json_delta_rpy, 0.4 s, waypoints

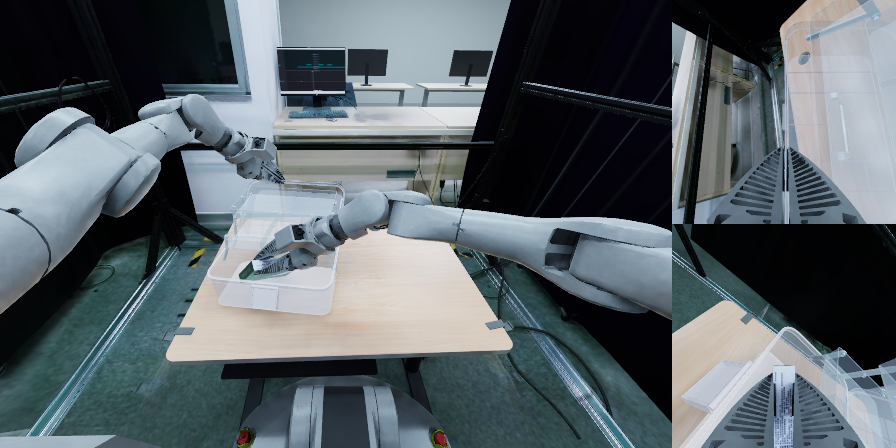R 386 211 115, 15 80 -58, 75 29 59, 23. L 683 200 214, 57 -41 -71, -75 9 -65, 3. Base. Camera -126 23 574, 84 0 -54, 0 -100 1

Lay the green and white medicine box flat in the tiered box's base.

{"right": {"position": {"x": 5.4, "y": 6.7, "z": -16.6}, "rotation": {"roll": -6.6, "pitch": -8.6, "yaw": 10.2}, "grip": 0.13}, "left": {"position": {"x": 0.1, "y": -0.2, "z": 0.0}, "grip": 0.01}, "base": {"forward": -0.1, "left": -0.2, "turn_left": 0.0}}
